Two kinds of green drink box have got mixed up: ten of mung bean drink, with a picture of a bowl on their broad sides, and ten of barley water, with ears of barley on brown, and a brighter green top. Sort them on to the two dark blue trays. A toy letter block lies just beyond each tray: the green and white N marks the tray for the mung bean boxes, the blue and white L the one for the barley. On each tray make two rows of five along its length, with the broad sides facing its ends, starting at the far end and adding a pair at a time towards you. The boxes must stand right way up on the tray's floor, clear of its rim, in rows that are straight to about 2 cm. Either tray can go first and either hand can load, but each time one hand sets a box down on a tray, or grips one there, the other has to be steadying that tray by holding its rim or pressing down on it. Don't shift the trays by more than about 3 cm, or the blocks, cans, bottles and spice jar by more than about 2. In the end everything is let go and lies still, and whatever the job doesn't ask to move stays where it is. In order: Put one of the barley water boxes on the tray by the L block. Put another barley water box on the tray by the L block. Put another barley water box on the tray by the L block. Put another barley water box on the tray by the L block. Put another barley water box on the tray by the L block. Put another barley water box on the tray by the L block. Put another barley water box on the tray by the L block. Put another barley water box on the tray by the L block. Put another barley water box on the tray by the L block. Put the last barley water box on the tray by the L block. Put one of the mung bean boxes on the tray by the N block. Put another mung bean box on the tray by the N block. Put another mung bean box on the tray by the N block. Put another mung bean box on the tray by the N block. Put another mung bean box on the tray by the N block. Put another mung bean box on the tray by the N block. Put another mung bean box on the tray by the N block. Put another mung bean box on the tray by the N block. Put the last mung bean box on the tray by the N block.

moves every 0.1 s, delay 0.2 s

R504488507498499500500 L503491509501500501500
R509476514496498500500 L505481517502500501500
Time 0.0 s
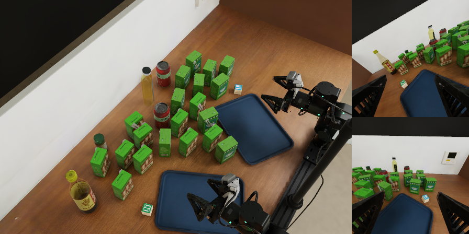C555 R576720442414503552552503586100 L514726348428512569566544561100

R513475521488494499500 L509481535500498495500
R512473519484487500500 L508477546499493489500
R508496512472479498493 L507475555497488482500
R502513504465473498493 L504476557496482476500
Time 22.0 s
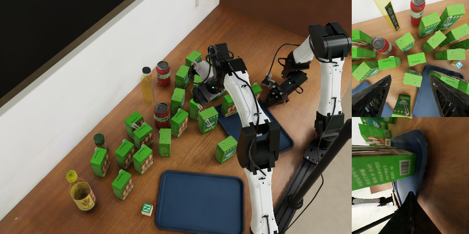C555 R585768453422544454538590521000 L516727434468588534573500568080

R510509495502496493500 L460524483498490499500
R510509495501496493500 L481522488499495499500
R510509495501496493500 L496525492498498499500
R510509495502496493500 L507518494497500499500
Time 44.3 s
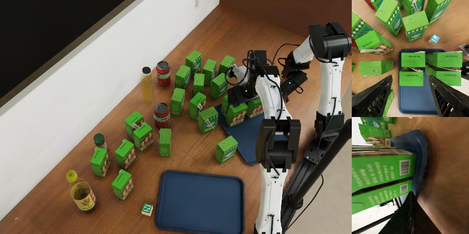C555 R585768453422544454538590521000 L552735442479589540590502544076

R510511495501496493500 L428480514513472509508
R510511495501496493500 L430493513512472509505
R510511495502496493500 L440507511510476508500
R510511495502496493500 L448517507508480507500
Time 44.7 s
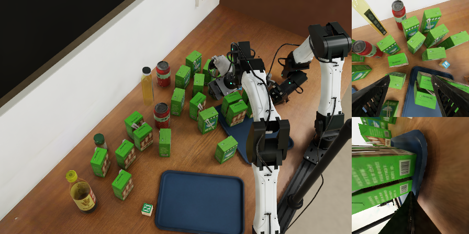C555 R585768453422544454538590521000 L531731447461582542576502565088

R510511495501496493500 L467518501505487505500
R510511495501496493500 L482521494502492503500
R510511495502496493500 L493513492500496501500
R510511495502496493500 L497501492
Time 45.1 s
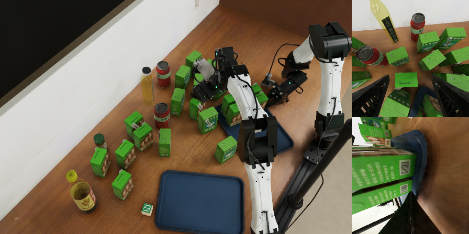C555 R585768453422544454538590521000 L519740451450576542565501576088

R510511495501496493500 L497489496
R510511495501496493500 L496486497502498501500
R510511495501496493500 L497487496502498501500
R510511495502496493500 L497487497502498501500
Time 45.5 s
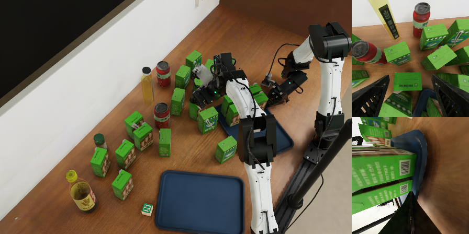C555 R585768453422544454538590521000 L519743450450577540565503576088

R510511495502496493500 L497487497
R510511495501496493500 L498486498
R510511495501496493500 L498487498
R510510495502496493500 L498487498
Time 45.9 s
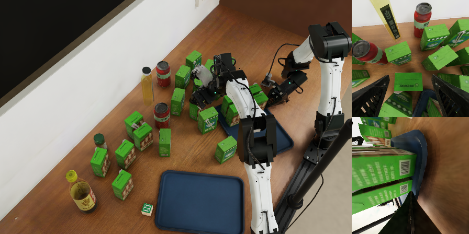C555 R585768453422544454538590521000 L518743449449576539564503577088

R510510495502496493500 L499488498
R510510495501496493500 L499490499
R510510495501496493500 L499495499
R510510495502496493500
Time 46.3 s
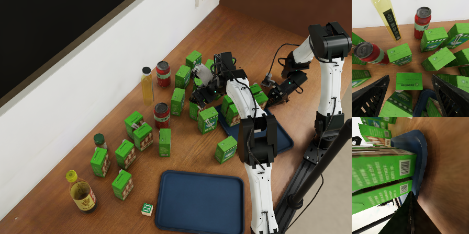C555 R585768453422544454538590521000 L518740449448575540563502578088

R510510495502496493500 L500502500
R510510495501496493500 L500502500
R510510495501496493500 L500502500
R510510495502496493500 L500502501
R510510495502496493500
R510510495501496493500
R510510495501496493500 L501502501
R510510495502496493500
R510510495502496493500
R510510495501496493500
R510510495501496493500
R510510495502496493500 L500504500499500498500
R510510495502496493500 L499506500498500496500
R510510495501496493500 L499520500495500492500
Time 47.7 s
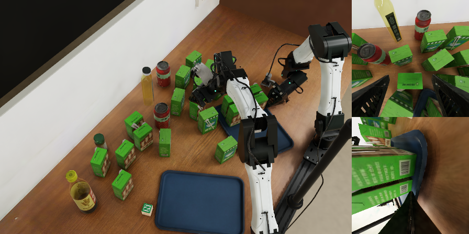C555 R585768453422544454538590521000 L518740448448576540563502578088

R510510495501496493500 L500532503493500488500
R510510495502496493500 L501540505494500489500
R510510495502496493500 L504542506495500491500
R510510495501496493500 L506528505498501494500
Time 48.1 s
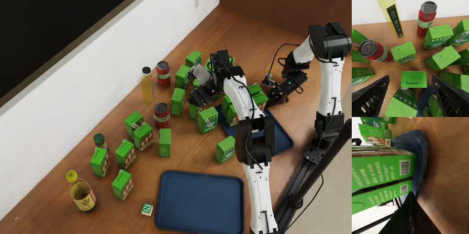C555 R585768453422544454538590521000 L516744446453582533562504578088

R510510495501496493500 L505515506500501496500
R510510495502496493500 L504508506501501497500
R510510495502496493500 L503508506
R510511495501496493500 L502507506
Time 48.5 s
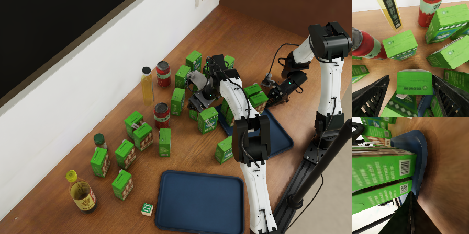C555 R585768453422544454538590521000 L517750446457584531563503578088

R510511495501496493500 L502507505
R510511495502496493500 L502507504
R510511495502496493500 L501508503
R510511495501496493500 L500506502
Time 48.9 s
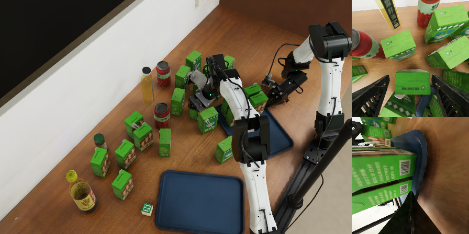C555 R585768453422544454538590521000 L518750447458585532563502577088

R510511495501496493500 L500502502
R510511495502496493500
R510511495502496493500 L500498501
R510511495501496493500
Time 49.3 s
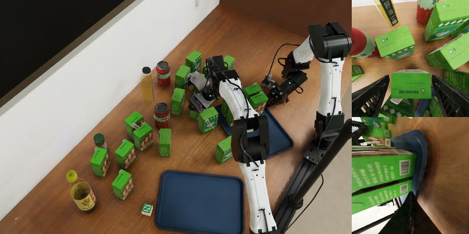C555 R585768453422544454538590521000 L518752448459585532563502577088

R510511495501496493500
R510511495502496493500
R510511495502496493500 L500499500500500500460
R510511495501496493500 L500500500500500500460
R510511495501496493500 L499494501501499501463
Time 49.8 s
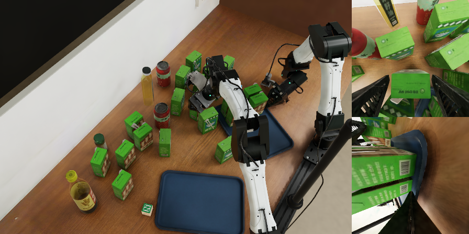C555 R585768453422544454538590521000 L518752448459585532563502577068

R510511495502496493500 L498489502503499502476
R510511495502496493500 L495455501507499503479
R510511495501496493500 L491423499511500504479
R510511495501496493500 L483409486510501504479
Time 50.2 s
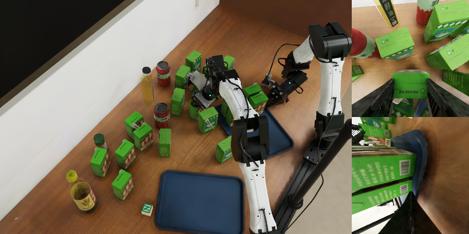C555 R585768453422544454538590521000 L518752448459585532563501578053

R510511495502496493500 L474401476510503505490
R510511495502496493500 L470398464508505505490
R510511495501496493500 L471402458506508505490
R510511495501496493500 L487413461505509505490
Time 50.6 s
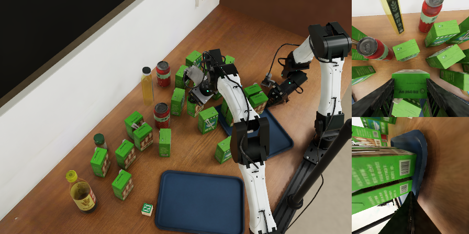C555 R585768453422544454538590521000 L511734443458584535563499578053

R510511495502496493500 L503424468504511504490
R510511495502496493500 L531437477503512503490
R510511495501496493500 L554442486504513503490
R510511495501496493500 L572448492506514503490
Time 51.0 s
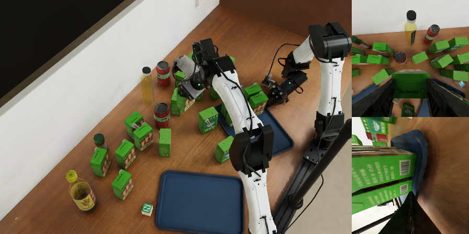C555 R585768453422544454538590521000 L507716431459583537567500574053

R510511495502496493500 L582454491505515503490
R510511495502496493500 L582467486504513502490
R510511495501496493500 L576479483503511502490
R510510495501496493500 L571491481503509502490
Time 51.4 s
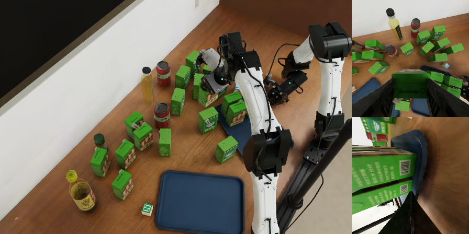C555 R585768453422544454538590521000 L532708432466583545579499561053

R510510495502496493500 L570496481504508502490
R510511495502496493500 L568502480504507502490
R510510495501496493500 L567505481504507501490
R510510495501496493500 L561521488502506502490
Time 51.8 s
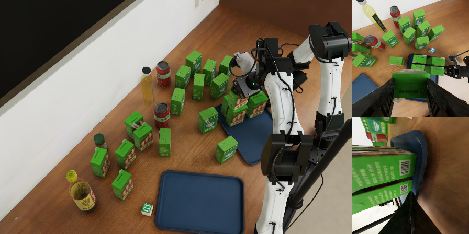C555 R585768453422544454538590521000 L557713430473584548586499550053

R510511495502496493500 L556536495500506502490
R510511495502496493500 L541544505500505502490
R510510495501496493500 L529552514499504503490
R510510495501496493500 L515552515498502504490
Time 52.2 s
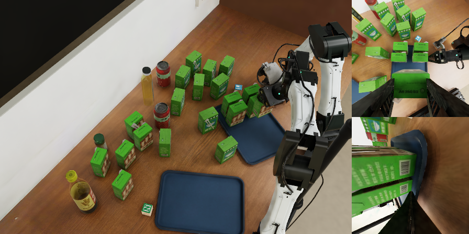C555 R585768453422544454538590521000 L579724431479583552591497541053

R510510495502496493500 L508545513498501504490
R510510495502496493500 L502530507499501503490
R510510495501496493500 L498520504499500503490
R510510495501496493500 L495516500499500503490
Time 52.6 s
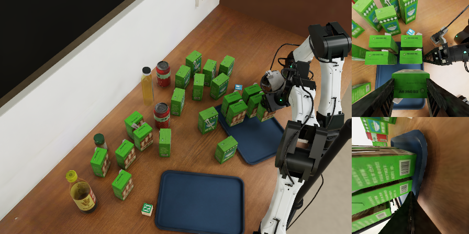C555 R585768453422544454538590521000 L583741439480584551592498540053

R510511495502496493500 L494515500
R510511495502496493500 L494513499
R510510495501496493500 L494512498
R510510495501496493500 L493518495497500502490
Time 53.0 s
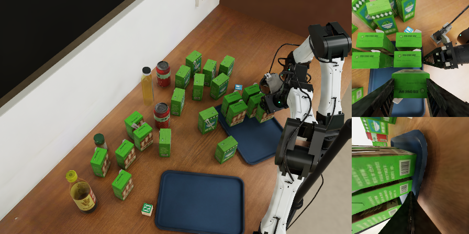C555 R585768453422544454538590521000 L583745440480583551592498540053

R510511495502496493500 L494524492495500502490
R510511495502496493500 L494520491495500502490
R510510495501496493500 L496513492496501502490
R510511495501496493500 L497505494
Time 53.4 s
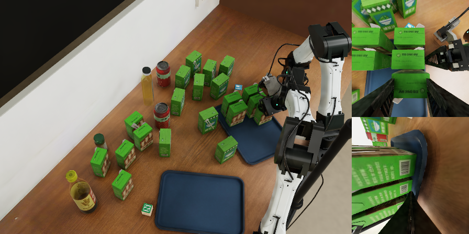C555 R585768453422544454538590521000 L582751440479585549591499541053

R510511495502496493500 L497505494
R510511495502496493500 L497505494
R510511495501496493500 L497505494
R510511495501496493500 L497505494
R510511495502496493500 L497505494
R510512495502496493500 L497505494
R510512495501496493500 L497505494
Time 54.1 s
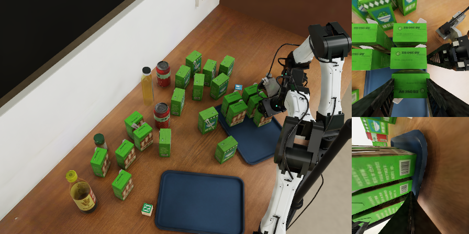C555 R585768453422544454538590521000 L582751440479585549592499540053

R510512495501496493500 L499501497499500501535
R510512495502496493500 L501498500499500501535
R510512495502496493500 L503474500502500500523
R510512495501496493500 L505451501504500500500
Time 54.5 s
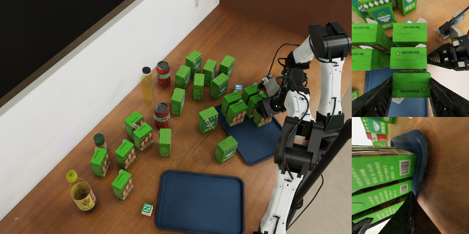C555 R585768453422544454538590521000 L582751440479585549592499540086

R510512495501496493500 L507435504507500499500
R510512495502496493500 L507425505510500498500
R510512495501496493500 L496433494509499498500
R510512495501496493500 L486442485508499497500
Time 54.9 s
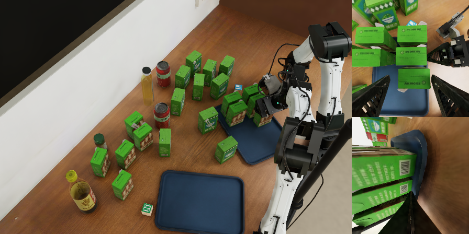C555 R585768453422544454538590521000 L582743438478586546592502540086

R510512495502496493500 L466453474506497498500
R510512495502496493500 L447468463503496499500
R510512495501496493500 L434479460502494500500
R510512495501496493500 L432485458501493500500
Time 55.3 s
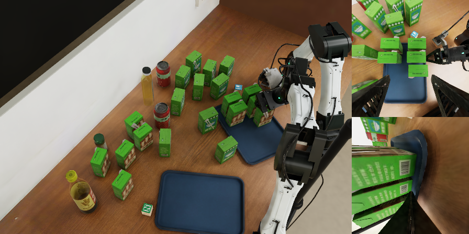C555 R585768453422544454538590521000 L573731431478584550590498543086

R510512495502496493500 L434487457501493500500
R510512495501496493500 L436489457502494500500
R510512495501496493500 L436490458502493500500
R510512495501496493500 L436491458501493500500
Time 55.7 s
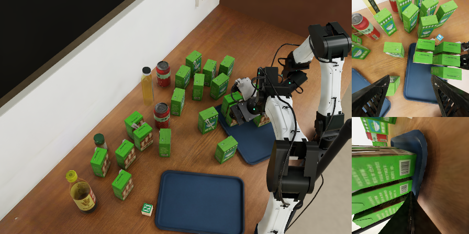C555 R585768453422544454538590521000 L548730417471584546584499555086

R510512495501496493500 L437492459501493500500
R510512495501496493500 L437493460501493500500
R510511495502496493500 L438493461501493500500
R510511495501496493500 L438493462501494500500
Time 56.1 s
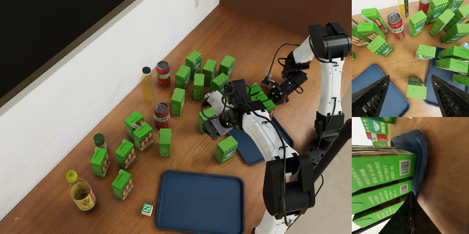C555 R585768453422544454538590521000 L523729402465584541575499566086

R510511495501496493500 L436497465501494500500
R510511495502496493500 L434500469500494500500
R510511495502496493500 L435501469500495500500
R510511495501496493500 L434503470500496500500
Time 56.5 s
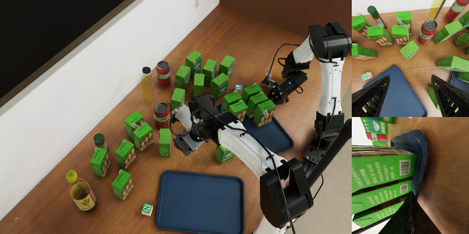C555 R585768453422544454538590521000 L499729388459584536564499576086

R510511495501496493500 L432498473502497500500
R510511495502496493500 L429493475503497502500
R510511495501496493500 L430493477503498502500
R510511495501496493500 L431496477502499502500
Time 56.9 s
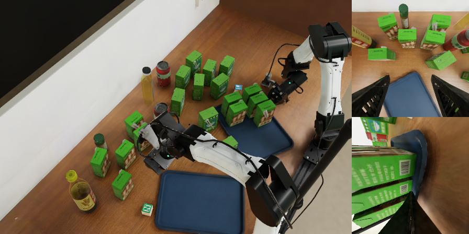C555 R585768453422544454538590521000 L475733374456585528555500584086

R510511495502496493500 L441499481502500502500
R510511495502496493500 L452500485501501502500
R510511495501496493500 L474508495501503501500
R510511495501496493500 L489515502501504500500
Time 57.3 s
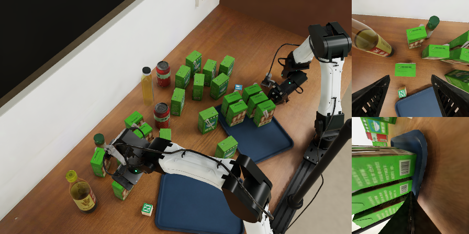C555 R585768453422544454538590521000 L454737363454585524549501587086

R510511495502496493500 L499511506501504499500
R510511495502496493500 L504509505501503498500
R510511495501496493500 L505508504501503498500
R510510495501496493500 L504507504501502498500
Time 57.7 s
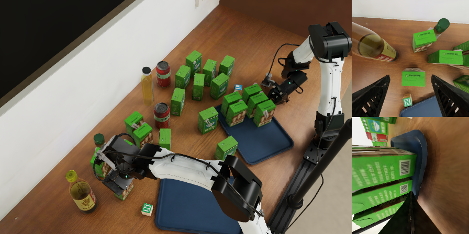C555 R585768453422544454538590521000 L450739362453584525550502587086

R510510495501496493500 L505505504500502498500
R510511495502496493500 L504505503500502498500
R510511495502496493500 L504505503
R510510495501496493500 L503504502
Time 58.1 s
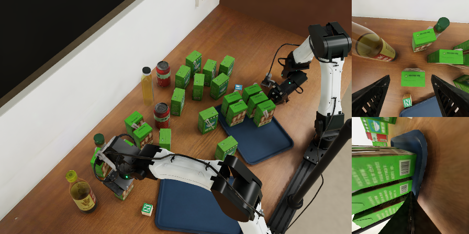C555 R585768453422544454538590521000 L451739363453584526551502586086

R510510495501496493500 L503503501
R510510495502496493500 L502502500
R510510495502496493500
R510510495501496493500
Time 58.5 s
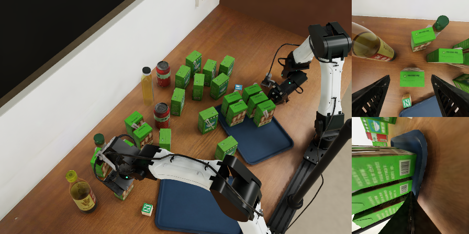C555 R585768453422544454538590521000 L451740363454585527551501586086

R510510495501496493500
R510510495502496493500
R510510495502496493500 L501508501
R510510495501496493500 L502516502
R510510495501496493500 L501530502
R510510495502496493500 L500540502
R510510495502496493500 L502538501
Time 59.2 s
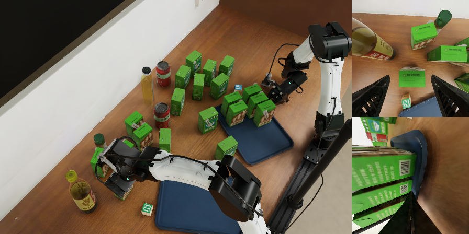C555 R585768453422544454538590521000 L451745363454585527552501586086

R510510495501496493500 L502531501
R510510495501496493500 L500513502
R510510495502496493500 L498502503
R510510495502496493500 L498497503
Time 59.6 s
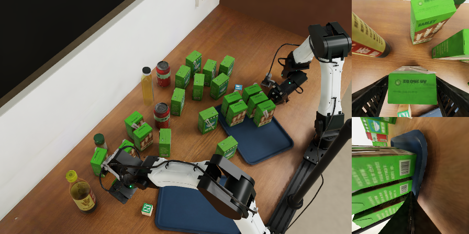C555 R585768453422544454538590521000 L453757362456586526552501586086

R510510495501496493500 L497497503
R510510495501496493500 L497497503
R510511495502496493500 L497497503
R510511495502496493500 L498498502
R510510495501496493500 L499498502
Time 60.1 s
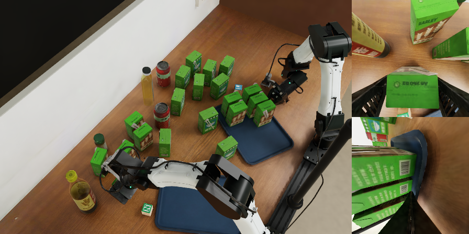C555 R585768453422544454538590521000 L452757363455586526552501586086

R510510495501496493500 L500499502
R510511495502496493500
R510511495502496493500
R510511495501496493500
